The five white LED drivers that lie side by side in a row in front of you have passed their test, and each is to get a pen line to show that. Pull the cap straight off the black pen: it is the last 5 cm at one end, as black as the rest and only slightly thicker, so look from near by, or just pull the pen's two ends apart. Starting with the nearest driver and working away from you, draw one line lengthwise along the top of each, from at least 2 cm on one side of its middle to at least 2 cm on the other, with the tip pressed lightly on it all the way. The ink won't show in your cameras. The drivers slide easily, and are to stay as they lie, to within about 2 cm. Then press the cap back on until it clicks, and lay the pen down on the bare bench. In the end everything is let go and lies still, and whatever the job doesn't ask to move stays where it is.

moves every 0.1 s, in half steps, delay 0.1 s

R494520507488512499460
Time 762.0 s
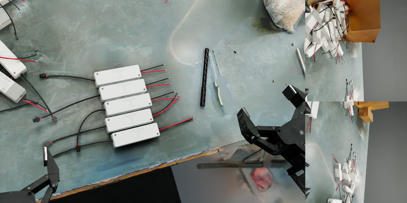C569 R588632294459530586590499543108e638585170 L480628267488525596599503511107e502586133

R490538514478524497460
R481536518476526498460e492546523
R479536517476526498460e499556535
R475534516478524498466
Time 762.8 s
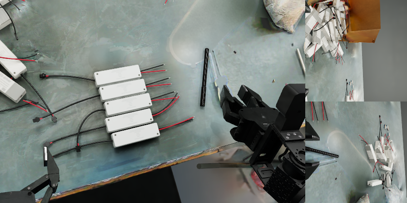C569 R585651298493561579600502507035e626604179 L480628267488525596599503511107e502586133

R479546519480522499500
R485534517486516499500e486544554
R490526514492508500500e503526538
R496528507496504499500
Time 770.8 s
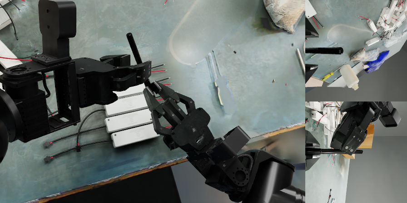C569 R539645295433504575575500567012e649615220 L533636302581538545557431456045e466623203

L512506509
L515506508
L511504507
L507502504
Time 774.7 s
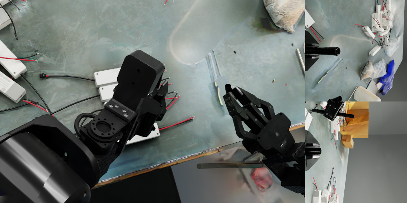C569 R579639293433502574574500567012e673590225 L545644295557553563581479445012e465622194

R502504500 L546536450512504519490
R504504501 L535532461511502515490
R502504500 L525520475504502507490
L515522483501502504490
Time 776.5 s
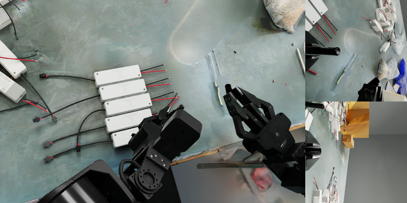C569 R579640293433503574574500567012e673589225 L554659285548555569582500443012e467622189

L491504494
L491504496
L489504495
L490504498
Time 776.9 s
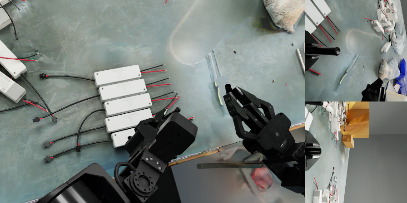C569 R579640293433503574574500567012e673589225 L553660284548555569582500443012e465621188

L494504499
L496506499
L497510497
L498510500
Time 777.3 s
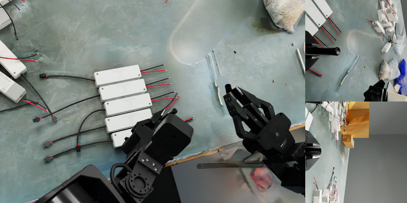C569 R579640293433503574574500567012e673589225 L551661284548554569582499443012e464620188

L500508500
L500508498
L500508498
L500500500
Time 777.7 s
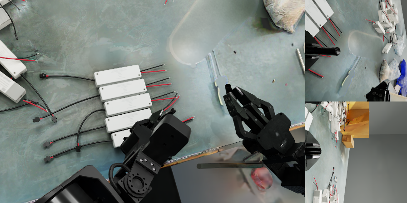C569 R579640293433503574574500567012e673589225 L551661284548554569583500444012e464620187

hold
hold
hold
hold
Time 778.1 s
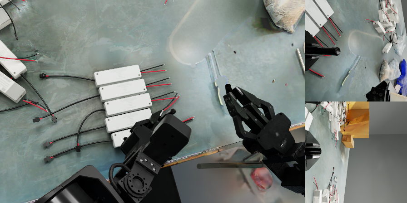C569 R579640293433503574574500567012e673589225 L551662284548554569582499443012e464620187

L496506499
L495510497502500500490
L483508494
L474508487
L468508488
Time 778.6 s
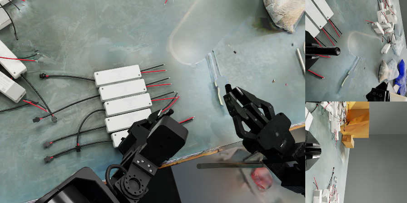C569 R579640293433503574574500567012e673589225 L550661283548553570582500443012e462619187

L468508488
L468508488
L468508488
L468508488
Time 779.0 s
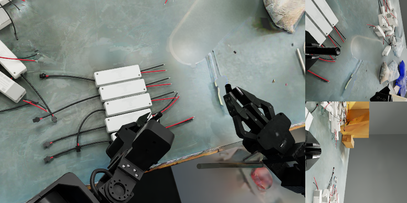C569 R579640293433503574574500567012e673589225 L544661282548553570582500443012e458615184

L468508488
L468510488
L468510488
L468508488
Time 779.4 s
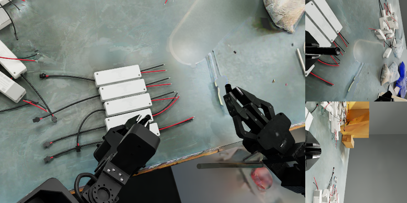C569 R579640293433503574574500567012e673589225 L538661280548553570582500443012e453612182

L468508488
L481492493
L494476499
L523478522
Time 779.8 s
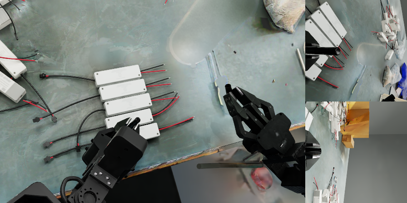C569 R579640293433503574574500567012e673589225 L534661279548554569582500443012e451609181

L546486545
L540492537e544540523
L538496536e545536526
L545500542
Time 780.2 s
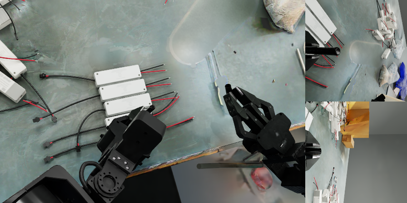C569 R579640293433503574574500567012e673589225 L541659285547554569582500443012e457615186

L538496536
L521508522
L513522514
L509520506
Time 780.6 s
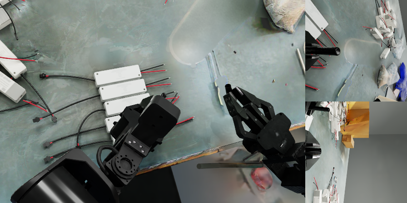C569 R579640293433503574574500567012e673589225 L546660291547554569583500443012e463620191

L498516500
L485510494
L476508490
L468508488
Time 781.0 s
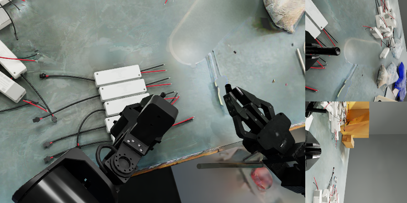C569 R579640293433503574574500567012e673589225 L546661291548553570582500443012e462620190

L468510488
L468510488
L468508488
L466510487
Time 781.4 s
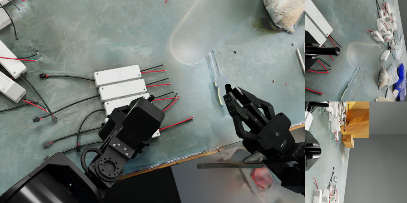C569 R579640293433503574574500567012e673589225 L540661290548553570582500443012e458617188

L468510488
L468510488
L468510488
L468510488
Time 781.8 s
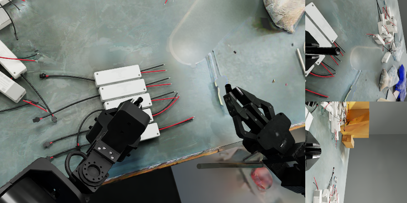C569 R579640293433503574574500567012e673589225 L535661288548553570582500443012e454613186

L469510486
L482492491
L495476497
L526478521e528524513
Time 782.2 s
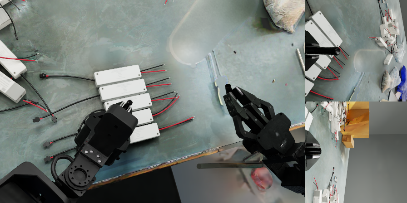C569 R579640293433503574574500567012e673589225 L530661287548554569582500443012e452611185

L547486543e550546531
L550492539
L548496539
L553500544
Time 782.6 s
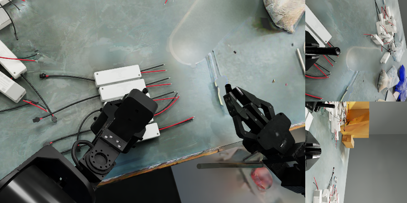C569 R579640293433503574574500567012e673589225 L538659293548554569582500443012e459617189

L549496541
L532508527
L520520518
L507522506
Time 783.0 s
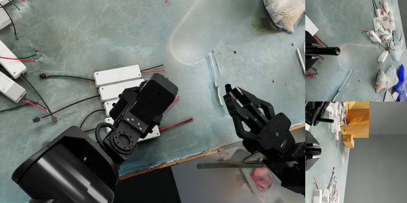C569 R579640293433503574574500567012e673589225 L546660300548554569582500443012e466622196

L498516501
L484510496
L474508489
L468510488
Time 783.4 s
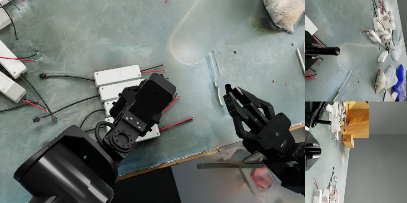C569 R579640293433503574574500567012e673589225 L545661300548553570582500443012e465622196

L468510488
L468510488
L468510488
L468510488
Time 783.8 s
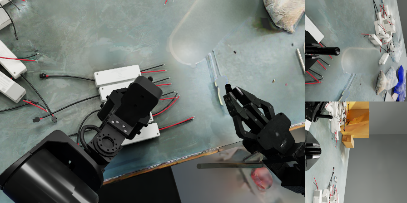C569 R579640293433503574574500567012e673589225 L540661299548553570582500443012e461620194

L466510487
L466510487
L468510488
L469510486
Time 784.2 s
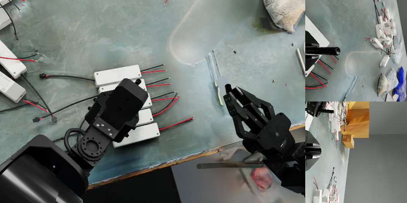C569 R579640293433503574574500567012e673589225 L534661297548553570582500443012e457617191

L470510486
L478510490
L489492493e501498490
L495474495e500498492
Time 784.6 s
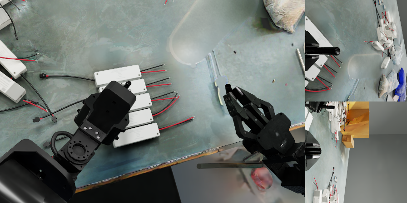C569 R579640293433503574574500567012e673589225 L529661296548553570582500443012e455615189

L500476498
L501486502
hold
hold
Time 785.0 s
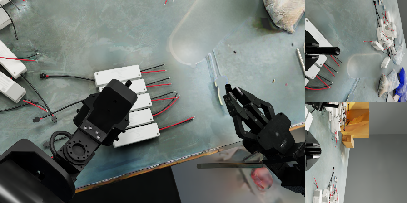C569 R579640293433503574574500567012e673589225 L529659295548554569582500443012e455615189

L522500520
L544500540
L545498540
L545498542
L550500546
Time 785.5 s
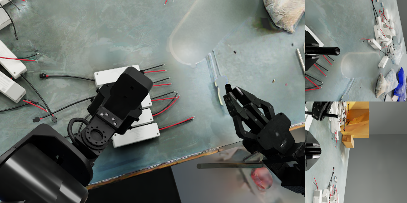C569 R579640293433503574574500567012e673589225 L536659302548554569582500443012e461619195

L543496536
L523510522
L515524516
L507524506
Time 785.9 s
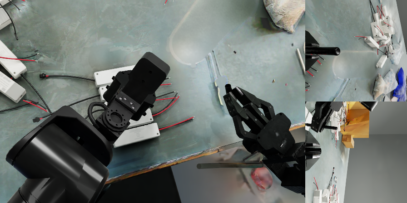C569 R579640293433503574574500567012e673589225 L543660308547554570583500444012e467623201

L500518498
L485510494
L476510490
L468510488
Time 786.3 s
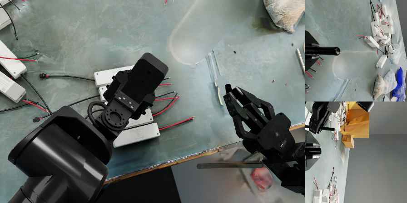C569 R579640293433503574574500567012e673589225 L542661308548553570582500443012e467623201

L468510488
L468510488
L468510488
L468510488
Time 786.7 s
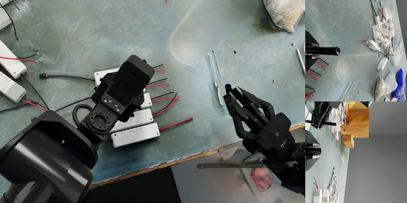C569 R579640293433503574574500567012e673589225 L537661307548553570582500443012e463621199

L468510488
L469510486
L469510486
L468510488
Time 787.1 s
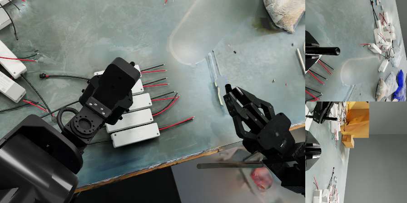C569 R579640293433503574574500567012e673589225 L531661305548553570582500443012e459618196

L468510488
L481494493e497496487
L495476497e503502497
L526478521
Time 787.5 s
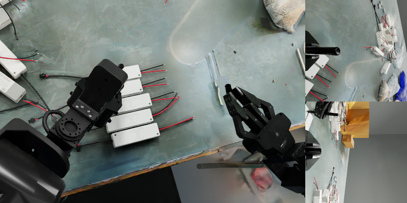C569 R579640293433503574574500567012e673589225 L526661304548554569582500443012e457617194

L547486543
L543496536
L540498537
L547502543
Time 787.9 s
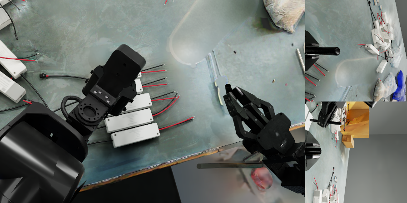C569 R579640293433503574574500567012e673589225 L533659310548554569582500443012e463621200

L543498536
L526510521
L515524514
L506522508
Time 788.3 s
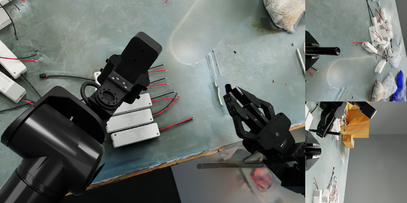C569 R579640293433503574574500567012e673589225 L540660316547554569583500443012e468623207

L498518501
L484512496
L474510489
L468510488
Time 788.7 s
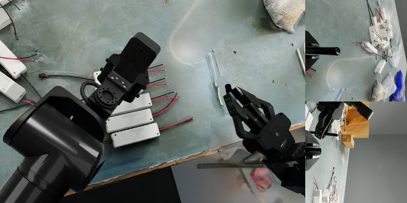C569 R579640293433503574574500567012e673589225 L539661317548553570582500443012e468623207

L468510488
L468510488
L468510488
L469510486
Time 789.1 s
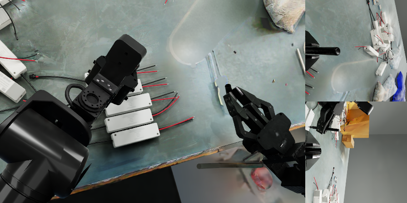C569 R579640293433503574574500567012e673589225 L533661315548553570582500443012e464621204

L469510486
L468510488
L468510488
L468510488
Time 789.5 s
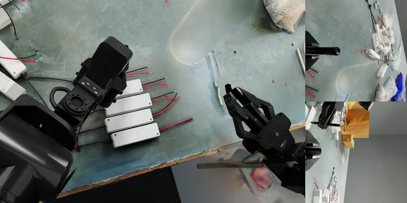C569 R579640293433503574574500567012e673589225 L528661314548553570582500443012e460620201

L469510486
L480492489
L491474494e498498493
L500446500495500495490e503502503
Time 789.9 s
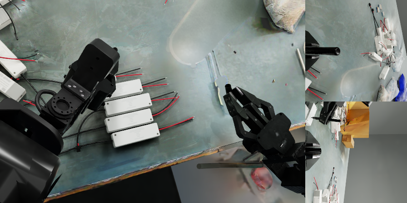C569 R579640293433503574574500567012e673589225 L523661312548554569582500443012e458618199

L505428503493500488490
L503438505497502489490
L504446507492502482490
L507452506482502473490
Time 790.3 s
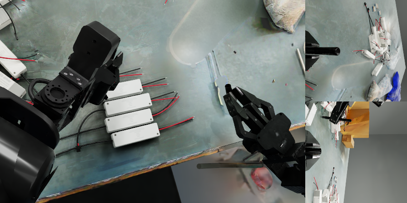C569 R579640293433503574574500567012e673590225 L524650311553554566581490443012e458618201

R471504499 L503450511484500473490
R442510500 L501458513487500478490
R426508498 L502466509486500480490
R426506500 L502466509487500478490
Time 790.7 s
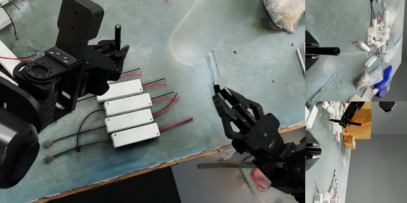C569 R572642293433504575575500567012e670594223 L526642311563551558577469444012e461619205

R426506500 L502466509485500478490
R428506500 L502468509485500480490
R428508500 L501464511486500480490
R432510501 L502468509488500481490
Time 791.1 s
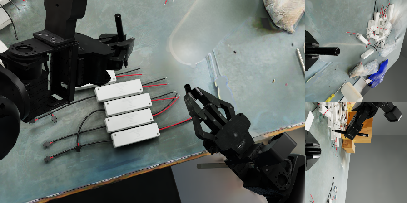C569 R558644293433503575575500567012e661604219 L527635312571547552570451448012e464621210

R440508501e453538482 L500472508490500483490
R454504501e461530484 L500480506491500485490
R466500504 L501486504493500488490
R471496507 L504492501494500490490e484492504
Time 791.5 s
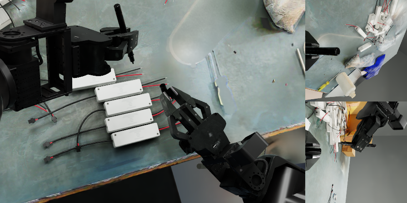C569 R547646293433503575575500567012e653611217 L528630312577542548563439452012e467622214

R474494506 L504494499496498493490e477490500
R478492505 L502500499495500497490
R483492504 L505500497495502495490
R483494502 L504498499497500495490
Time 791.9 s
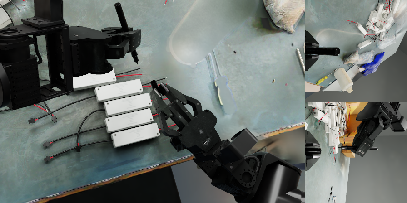C569 R543645294434503575575500566012e650614217 L529629312579540547560434454012e465621214

R483494502 L506496500497500495490
R483494502 L504498499495500495490e484490500
R487494503 L502498499e477488500
R493496502 L498504500
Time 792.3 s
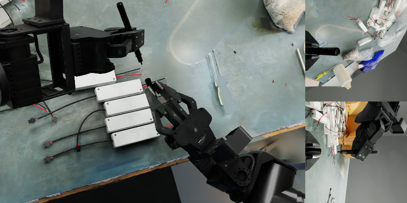C569 R540645295434503575575500566012e648615217 L530628312581538546557431456012e464620215

R498496501
R498498500
hold
L500502498498502500490
L501504494
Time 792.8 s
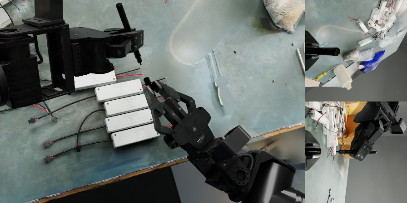C569 R539644295434503575575500567012e648615217 L530628312581538545557431456012e463620214

L504508493
L506510491
L508510492e489496493
L509510490e487494493
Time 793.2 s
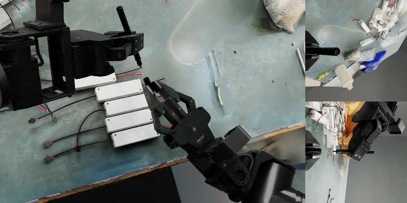C569 R539644295433503575575500567012e648615217 L530629311581538545557430456012e462620214

L509512490
L509512488
L509514488
R500496500 L509514488
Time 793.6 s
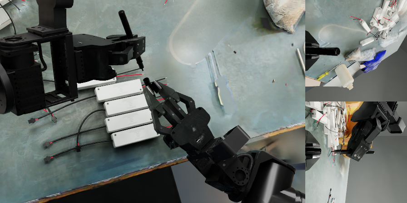C569 R539645295434504575575500567012e648615217 L532631309581538545557430456012e461619212

L508512492
L506512493
L506512493
L506512493
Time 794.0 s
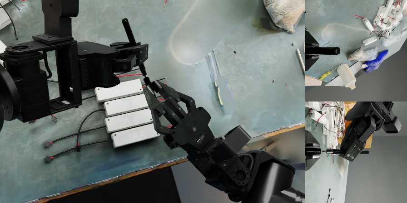C569 R539644295433503575575500567012e648615217 L533633307581538544556430456012e462620210

L506512493
L506512493
L506512493
L506514491
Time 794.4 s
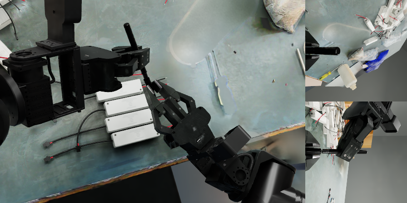C569 R539644295434503575575500566012e648615217 L535635306581538544556430456012e462620208

L506510493
L506512493
L506512493
L506512493
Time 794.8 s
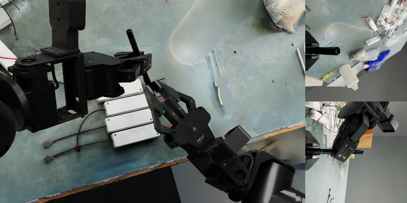C569 R539644295434503575575500567012e648615217 L536637305581538544556430456012e463621207

L506512491
L509514490
R498496500 L509516488
R498494500 L512516486
